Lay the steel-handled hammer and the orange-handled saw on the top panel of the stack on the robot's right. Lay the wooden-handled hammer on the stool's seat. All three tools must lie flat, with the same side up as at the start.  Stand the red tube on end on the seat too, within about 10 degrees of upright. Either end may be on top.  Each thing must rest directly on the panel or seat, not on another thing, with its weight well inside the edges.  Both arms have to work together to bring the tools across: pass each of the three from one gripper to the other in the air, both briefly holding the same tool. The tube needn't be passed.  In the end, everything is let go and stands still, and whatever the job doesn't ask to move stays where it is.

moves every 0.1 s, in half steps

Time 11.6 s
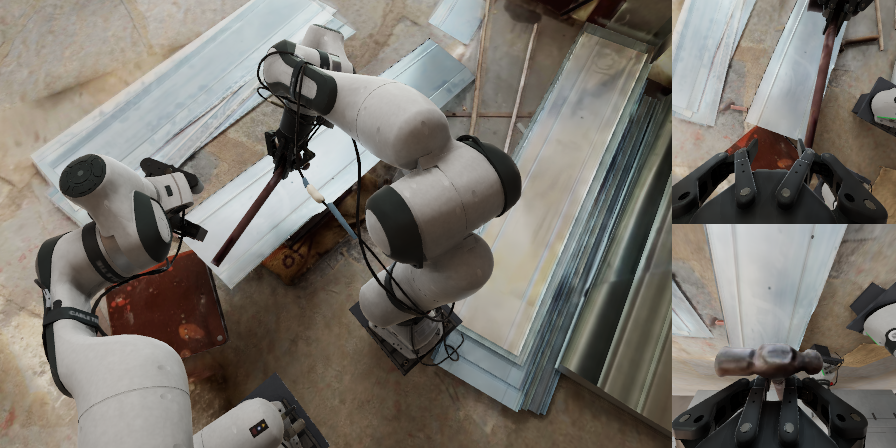C571 R469731363467577446585500448023e538628302 L415715316505599510594499465068e460628200

R624518555 L403546417500478497500
R627518548 L407550415501478498500
R627522541 L409554414501478498500
R628524539 L409558414498476499500
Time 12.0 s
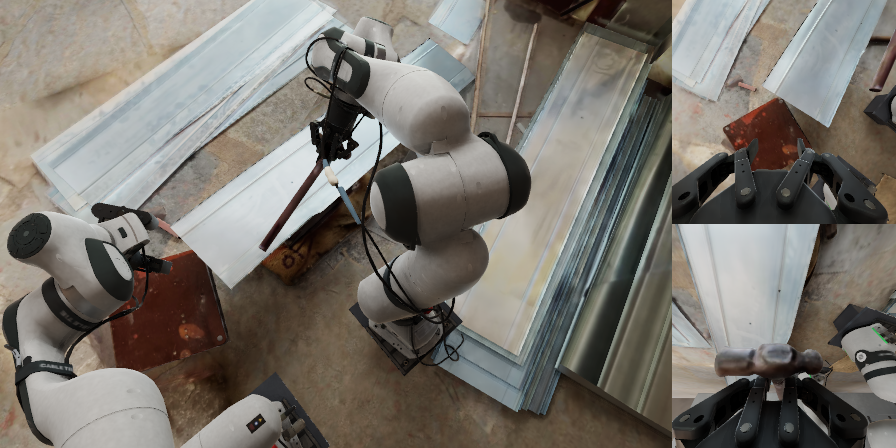C571 R496737373466577446585500447023e541629306 L395725298505599511598497482068e461629196

R628524536 L411558415497474500500
R628526529498500499490 L414560415496472502500
R630528527 L416564412494470501500
R630530520 L419568411493468500500
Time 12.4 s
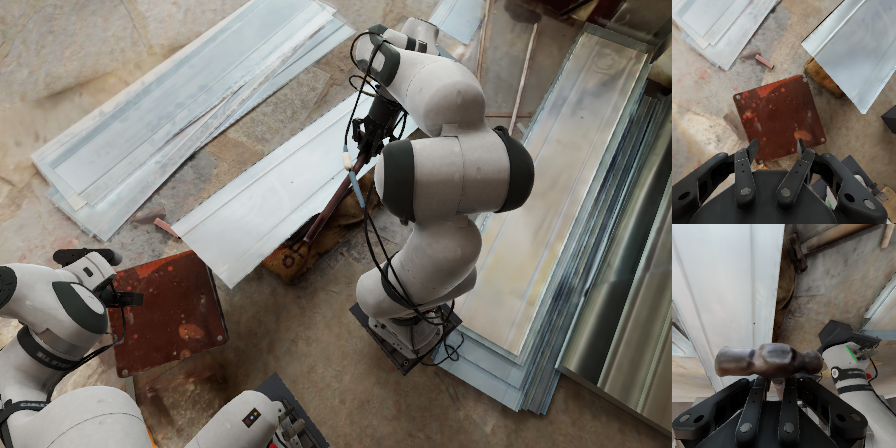C571 R523744380467578447584500446023e543631313 L377737279503600509600497504068e460629198

R630532520 L421568413493468500500
R631534516 L429574409493468500500
R630534513499500502490 L433576407493468500500
R631534509 L439580404493468500500
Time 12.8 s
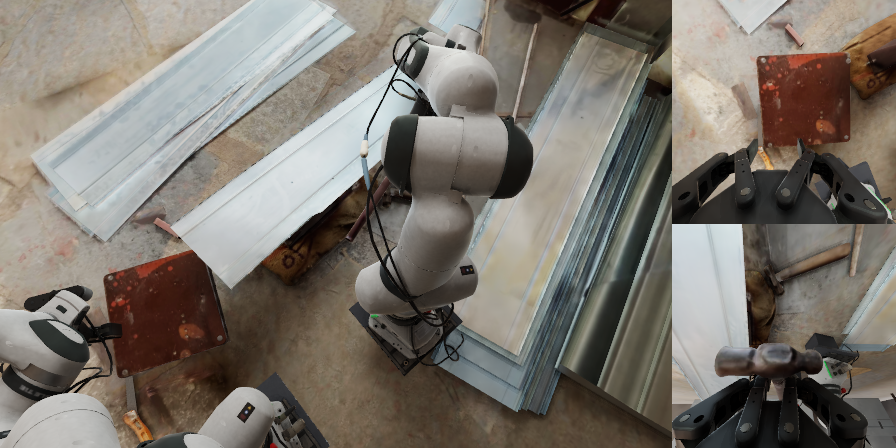C571 R551753383466578447584500446023e546635323 L363751259502600504596497529068e452627203

R632534504 L447582405493468500500
R630536500 L461586403493470500500
R628538499 L466588399494474501500
R632538494 L477592400497478500500
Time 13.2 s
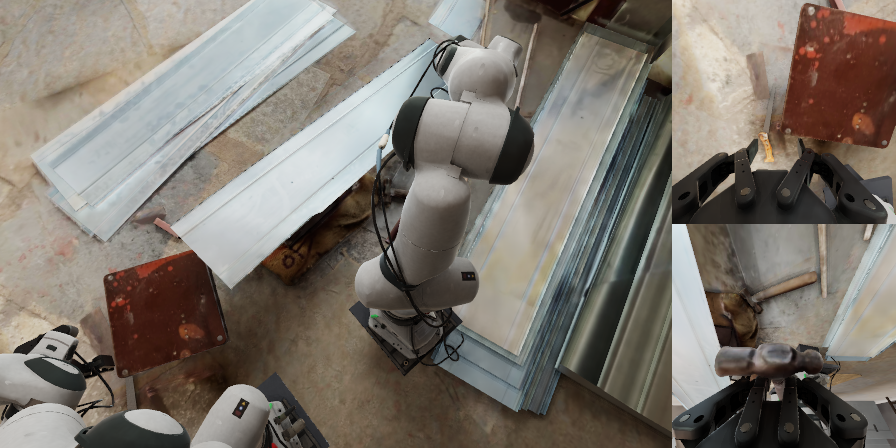C571 R578762383466578447584500446023e552642334 L354769239502600501587498549068e440628208

R633538490 L487594400497480500500
R632538481 L501598403499486502500
R630538477 L507598405500490500500
R627536471 L514600408502492501500
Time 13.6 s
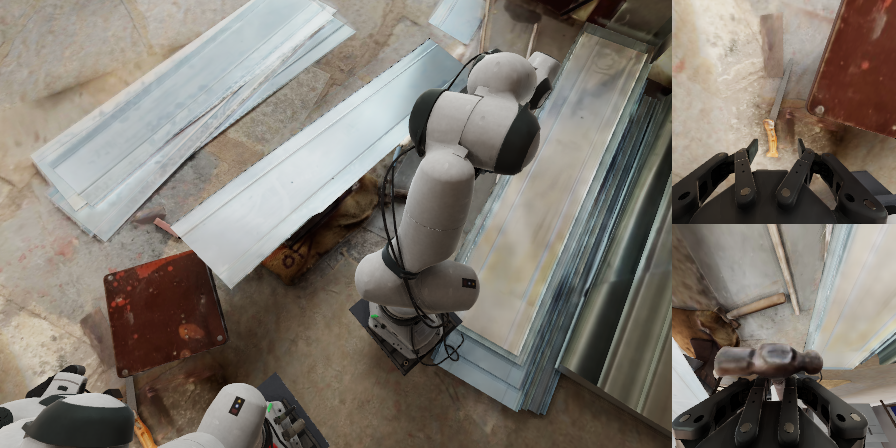C571 R605772380466578447584500446023e561651344 L355788218502600500582498558068e424631212

R628536466 L516600412503492502500
R626538459 L521600426503496502500
R624540455496496502490 L522598434503498502500
R617550451496496502490 L514598448
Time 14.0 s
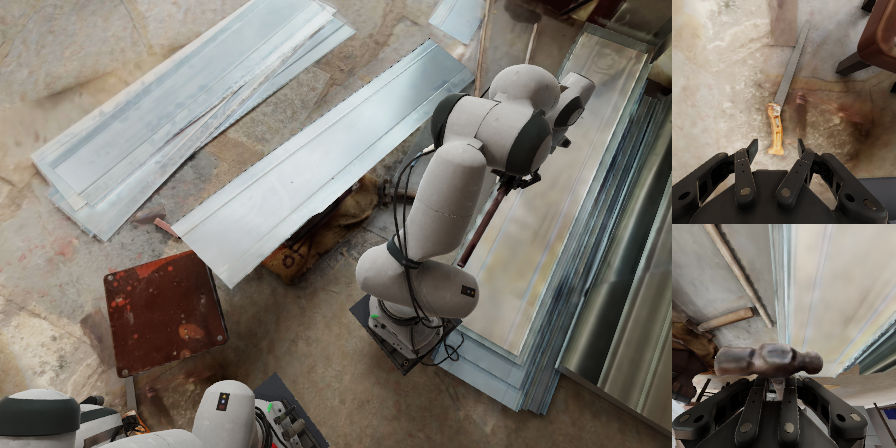C571 R631782372466578447584500447023e573663350 L359808202501600502580498560068e404641210

R614556448496496502490 L514600455503500502500
R593572453 L510586477
R574580458497496500490 L503566492
R536572479 L499530504
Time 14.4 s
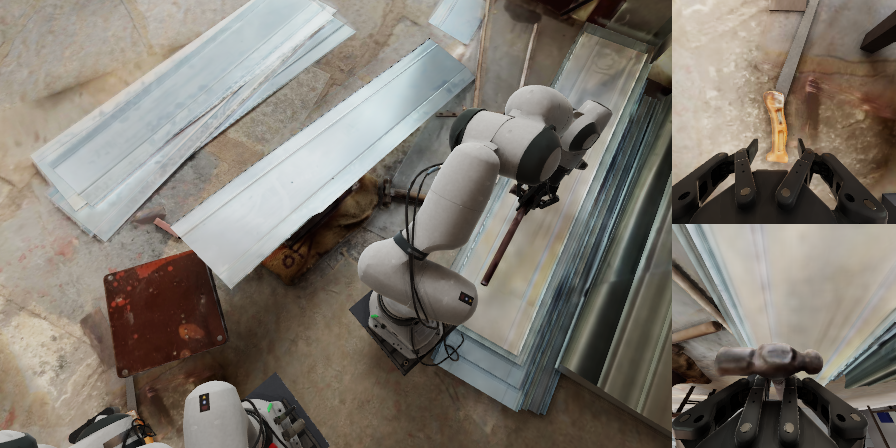C571 R649799362467577446585500448023e585677352 L361824197500600503580498560068e389654198

R514554491 L500508507
R500518500 L502498504
R502496497 L503498502
R502488494 L506500502
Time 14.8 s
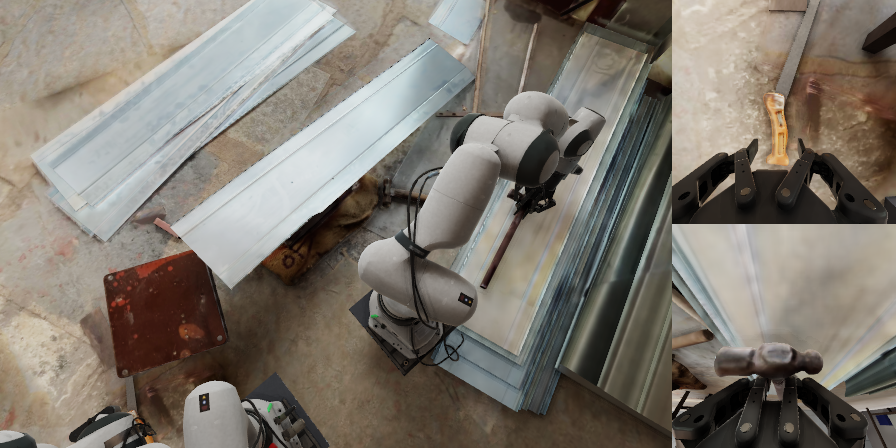C571 R650805363468577446586499448023e586682353 L360824197500600503580499560068e388655198

R500488493 L505500504
R500490493 L505500504
R501492496 L503500502
R501496498 L503500502
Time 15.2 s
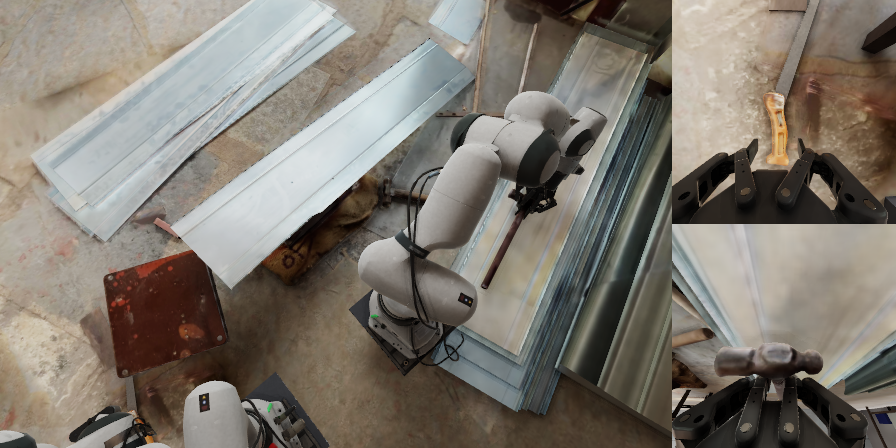C571 R650804362467577445586499448023e587682353 L360824197500600503580498560068e388655198

L503500502
L503500502
L503500502
L503500502
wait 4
R500502500 L500506500
R500506500 L500512497
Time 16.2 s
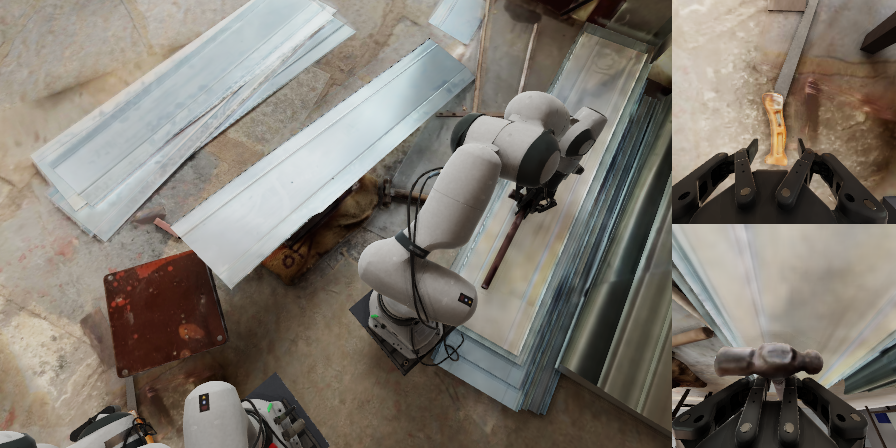C571 R650804362467577445586499449023e587682353 L361824197500600503580498560068e388655198

R500508500 L500516497
R500508500 L497518498
R500508500 L496516499
R500508503 L497516498
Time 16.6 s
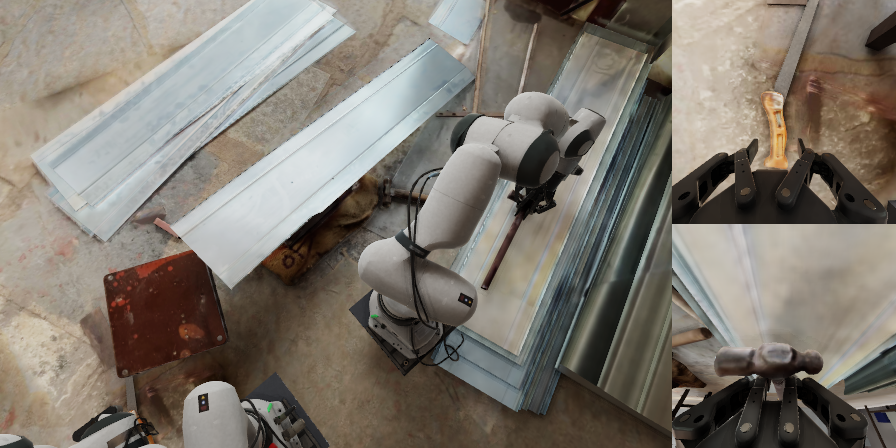C571 R650805362467576444586499449023e587683353 L361827197500600503580498560068e386657196

R500510503 L497516498
R500512503 L497518498
R499510502 L498516499
R499510502 L498516499
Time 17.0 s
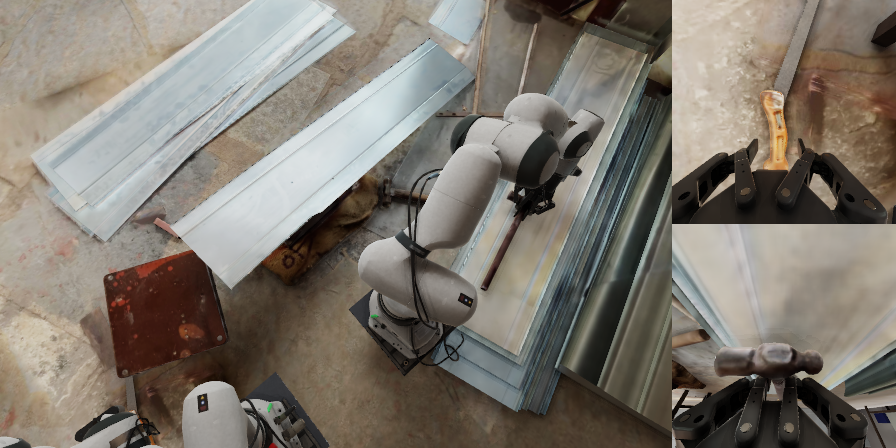C571 R650806362467576444586499449023e587684354 L361830197500600503580498560068e384660195

R500508503 L498516499
R500510503 L496516499
R502510501 L498518499
R499510502 L498518499
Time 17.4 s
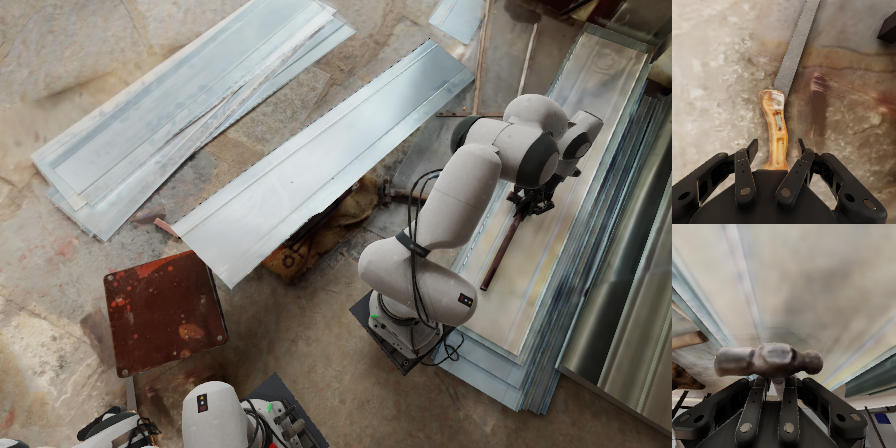C571 R650808362467576444586499449023e587685354 L361832197500600503580498560068e383662194

R499508502 L498516499
R500510503 L497510500500498500460
R500512503 L497506500500498500460
R500514503 L498504499500500500460
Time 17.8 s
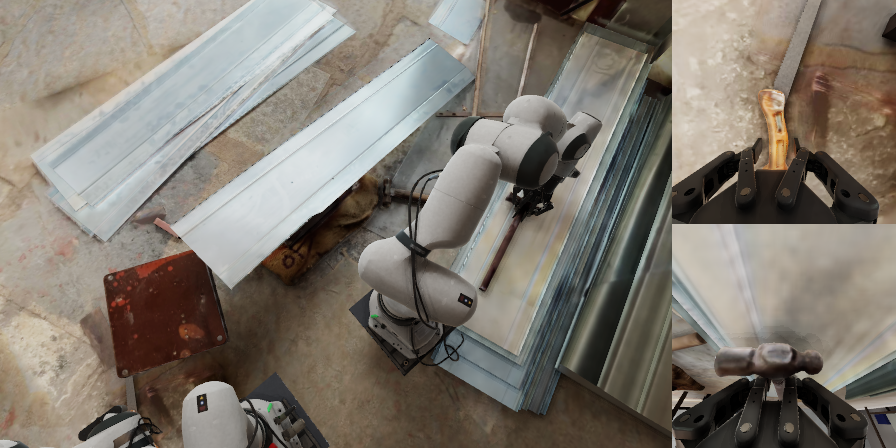C571 R650809362467576444586500449023e588686354 L361833197500600503579498561051e382664194

R499514502 L498502499500500500460
R499514502 L498502499500500500460
R500516503 L500504500500500500460
R500518503 L500504500500500500460
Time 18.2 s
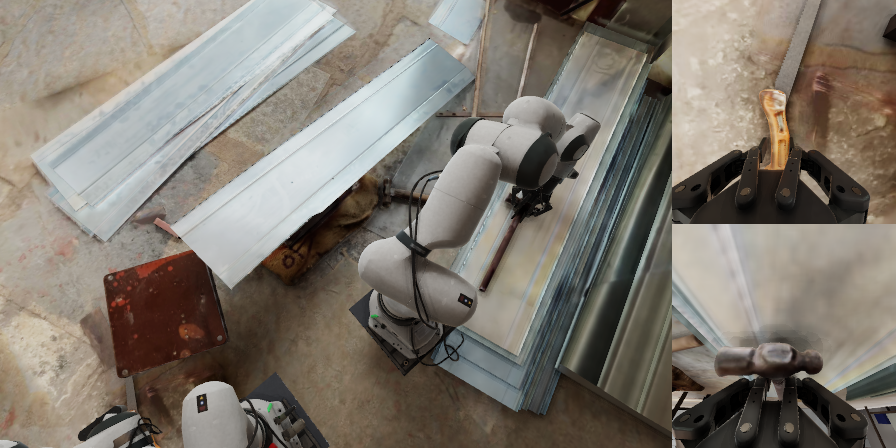C571 R650810361467576444586499449023e588687354 L360833196500600503579498561040e382664194

R500522503 L500504500500500500460
R500500500500500500490 L500500500
hold
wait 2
R500500500500500500540 L500482500
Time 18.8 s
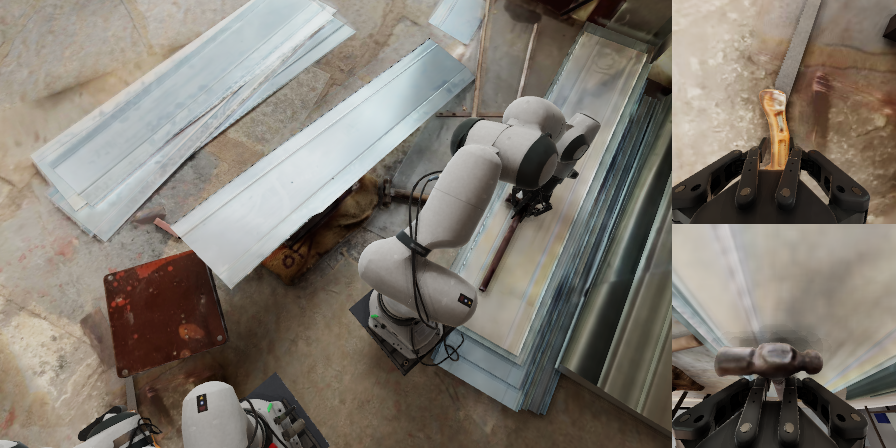C571 R650810361467576444586499449023e588687354 L360833196500600503579498561040e383662194

R500500500500500500540 L500462500
R500500500500500500540 L495422504498498499490
R500510503503500500535 L491398506
R507492518501500498525 L483378520
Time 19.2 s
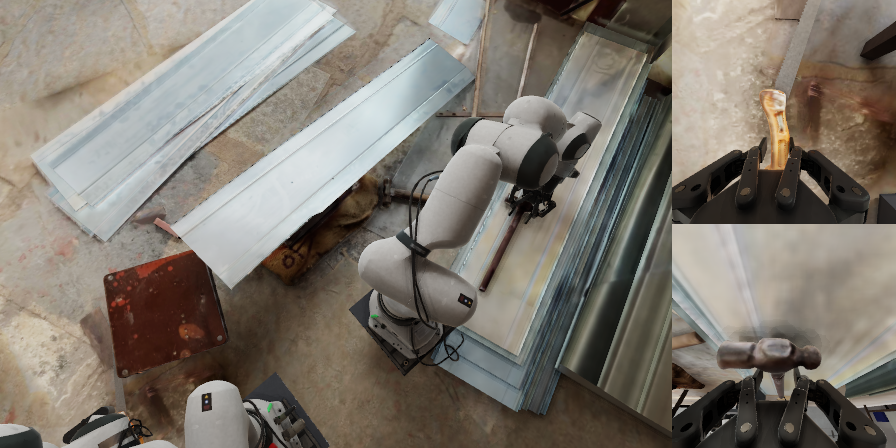C571 R650809362467576443586500449058e588686354 L358817197500600502579499561040e394649202

R518466536501500498515 L482372527500498497490
R512430551500502500505 L482372534502500497490
R499418552 L483372542505504496490
R459416542 L491378546507506498490
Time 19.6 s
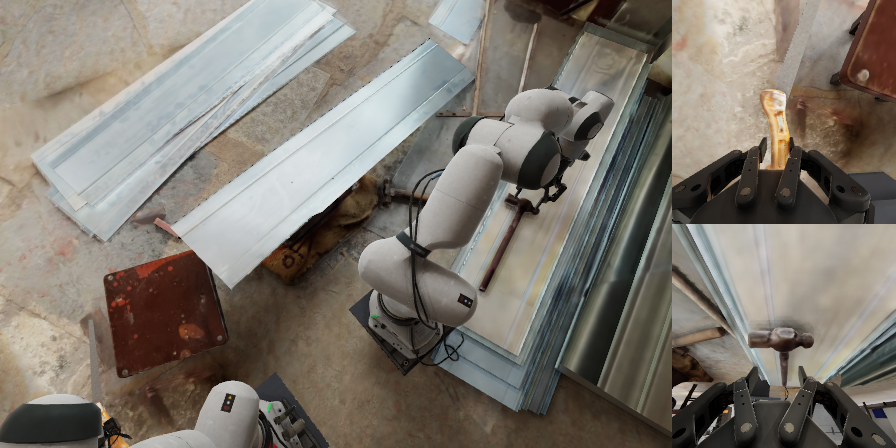C571 R651794371466576444586500448068e586682353 L354791206501600505580496560040e420633210

R425418533 L496380552506508499490
R391426518500498497500 L504386568507512500490
R387430510 L511392576507514498490
R385438503 L521400586507518498490
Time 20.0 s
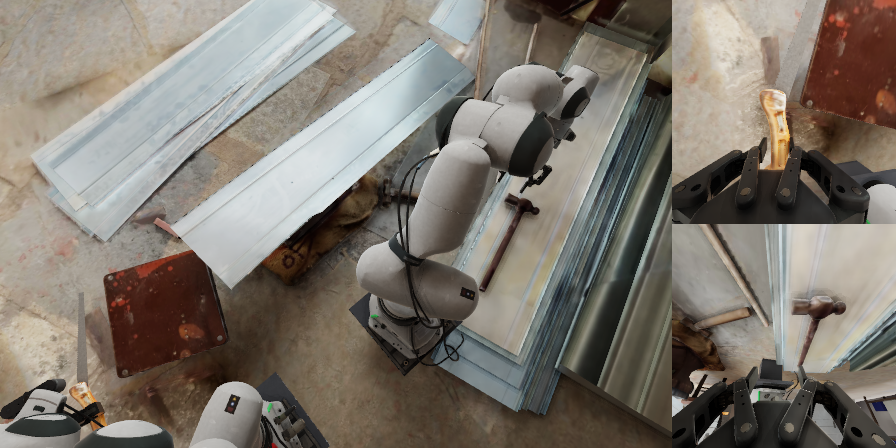C571 R630777375467575443586499449068e573664350 L355768220502599510586493551040e445627204

R385438503 L525406594506520499490
R382440504500498497500 L537418600506522499490
R380442503 L545426604504524498490
R379442501 L551436608502524497490
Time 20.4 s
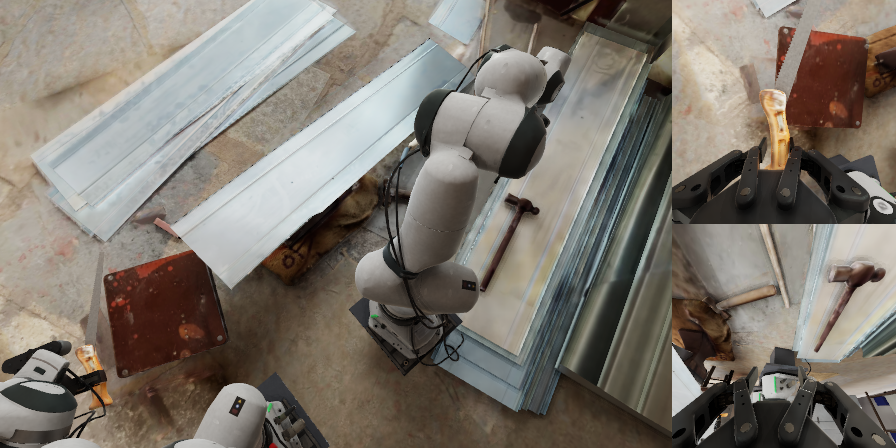C571 R605763376468575442587498450068e561648341 L362752241504599513593491535040e460628200

R382442501 L554442611502526497490
R382442501500500500500 L561450608501526498490
R379444501499498502500 L565454606503526500490
R379446501 L572460607500526500490
